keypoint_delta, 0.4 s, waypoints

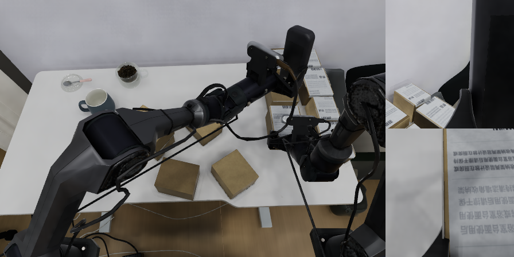R 268 655 333, 3 68 73, 100 1 -5, 80. L 229 442 414, 82 4 57, 56 -22 -80, 62. Camera 770, -2 88 48, 100 3 0

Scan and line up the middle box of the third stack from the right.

R497499504513487507475485517 L508506497490507511510501485
